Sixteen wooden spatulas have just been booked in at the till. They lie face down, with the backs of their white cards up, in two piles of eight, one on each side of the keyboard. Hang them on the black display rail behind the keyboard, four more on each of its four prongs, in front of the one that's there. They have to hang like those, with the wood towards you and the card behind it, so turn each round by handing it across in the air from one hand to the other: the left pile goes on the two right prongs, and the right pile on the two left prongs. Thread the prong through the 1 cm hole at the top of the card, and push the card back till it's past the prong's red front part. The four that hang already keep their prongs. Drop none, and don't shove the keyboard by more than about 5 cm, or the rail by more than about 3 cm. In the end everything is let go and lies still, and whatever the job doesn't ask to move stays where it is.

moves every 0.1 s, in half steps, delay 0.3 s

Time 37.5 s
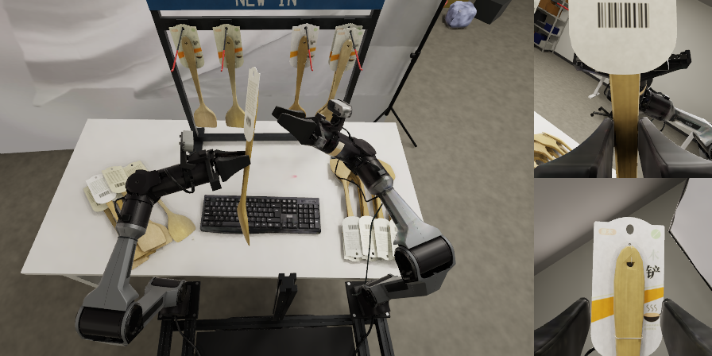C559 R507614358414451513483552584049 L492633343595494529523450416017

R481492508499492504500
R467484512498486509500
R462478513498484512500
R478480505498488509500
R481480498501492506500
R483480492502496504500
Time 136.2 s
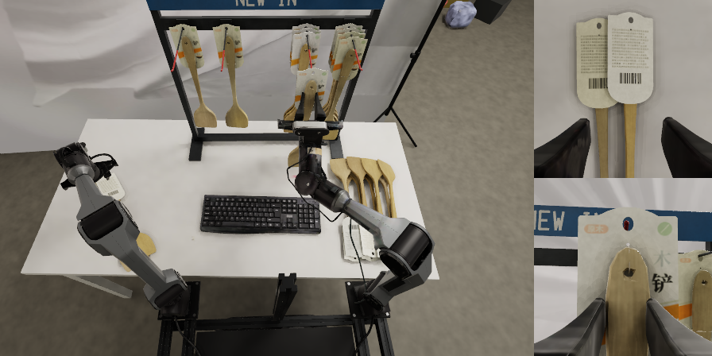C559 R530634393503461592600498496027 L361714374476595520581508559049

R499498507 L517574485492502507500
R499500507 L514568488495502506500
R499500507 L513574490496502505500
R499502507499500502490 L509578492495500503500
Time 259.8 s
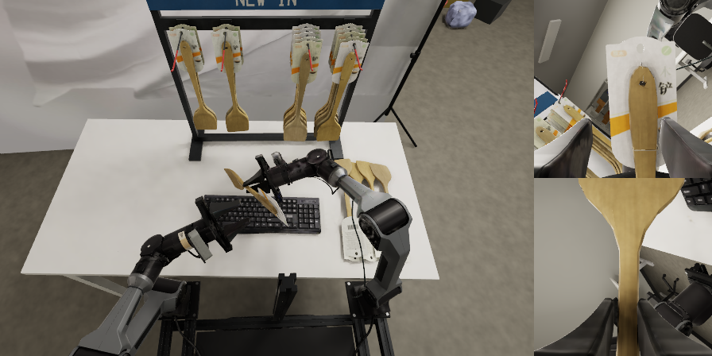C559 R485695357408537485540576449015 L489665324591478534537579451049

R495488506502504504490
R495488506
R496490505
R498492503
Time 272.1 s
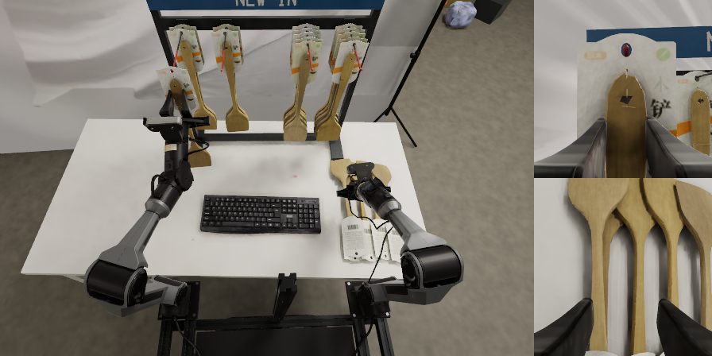C559 R583723369518587547598481498044 L445633395497464593600502504027

R486546540 L501502506
R490544528 L501502506497500500490
R495542522 L499502507
R496546518 L499504507
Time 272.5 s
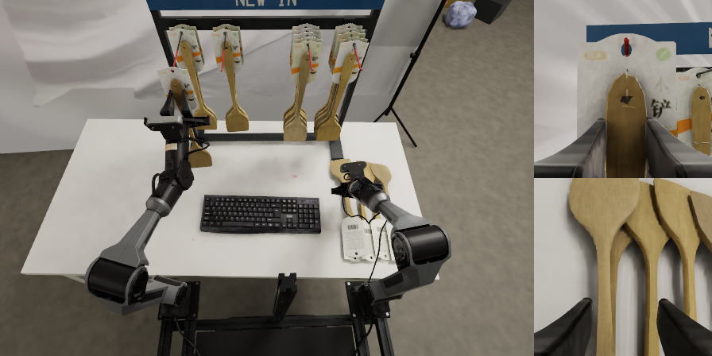C559 R581732377519585550598479498044 L445634396497465594600501504027

R500544510 L501508508
R501540506 L501508508
R502528501 L501506506
R504524498 L502504507
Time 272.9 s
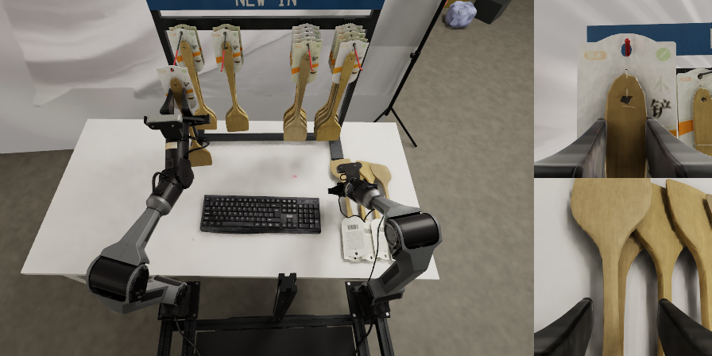C559 R580738381519584552598479499044 L445634397496465594600501504027

R505524497 L503502510499500502490
R505528497 L504502511
R505528497498500499500 L501502511
R507526495 L501502511
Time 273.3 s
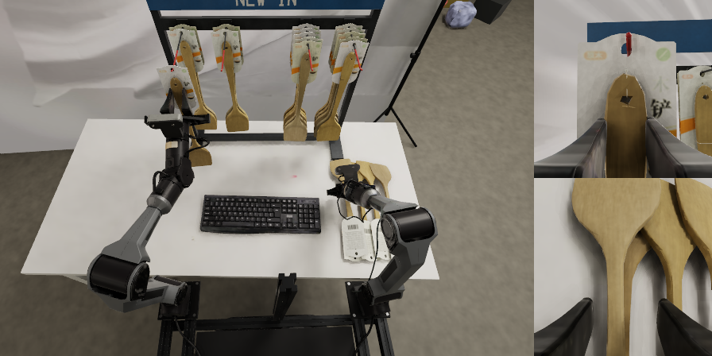C559 R580742382518583552598479499044 L445634398496466594600501505027

R507524495 L501500508
R505518497 L502500504
R505512497 L503502502
R504510495 L502502501
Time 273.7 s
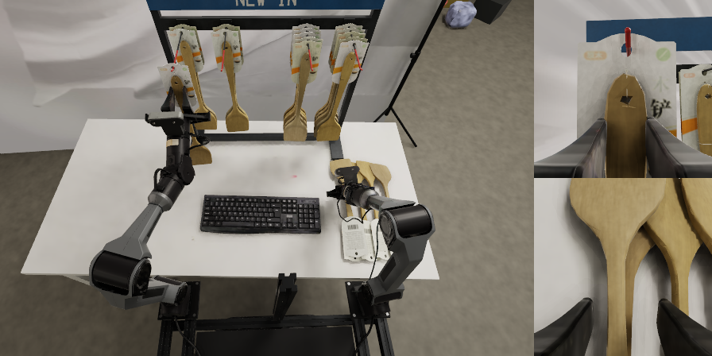C559 R580745382518583553598479500044 L445634400496466594600501505027

R504508495
R504508495
R505508494
R504508495
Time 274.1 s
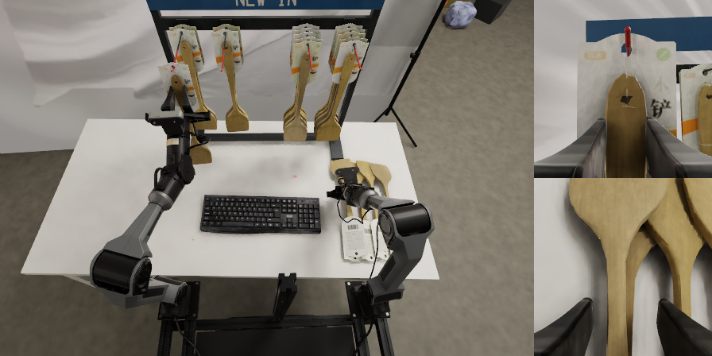C559 R580745383518583553598480500044 L445634400496466594600502505027

R502506497
hold
hold
hold
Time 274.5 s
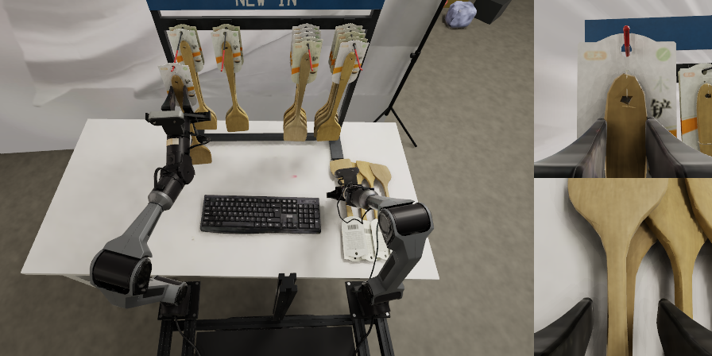C559 R580746382518584552598479500044 L445635401496466594600502505027

hold
R496500499500500500460 L499500530
R490504500500500500460 L501498560504500498490
R487504500500500500471 L501500570
R490504500500500500486 L501504575504504498490
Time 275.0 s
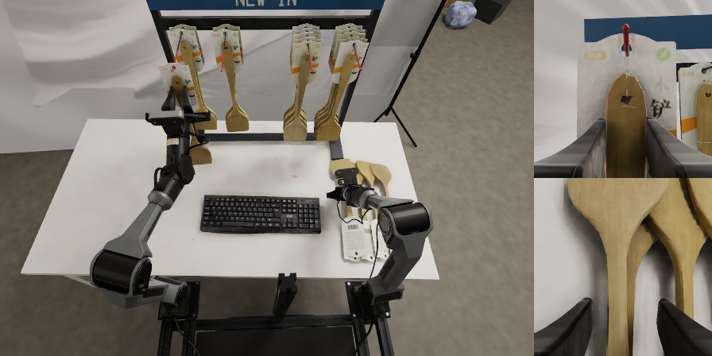C559 R580747382518584552598479500037 L445635401496466594600502505027

R493502499500500500486 L499500578506504499490
R496502499500502500486 L498498573506504499490
R497496500 L501500575
R497490500 L502500578503502500490
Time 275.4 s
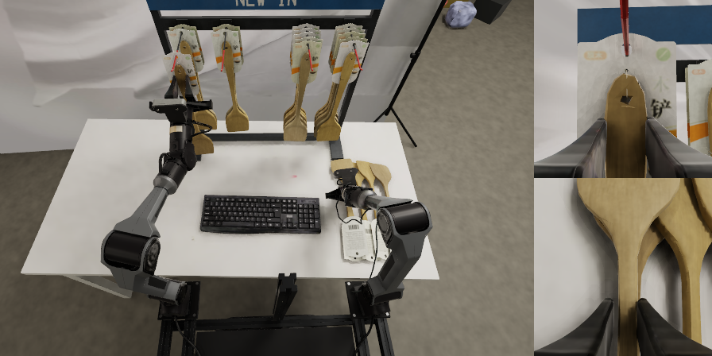C559 R579747382518584552598479500015 L445635411497465594600501504027

R497488500 L501500570503502500490
R482466491502508507490 L500502554
R468444482504512511490 L499500540
R465438483504512514490 L500502528
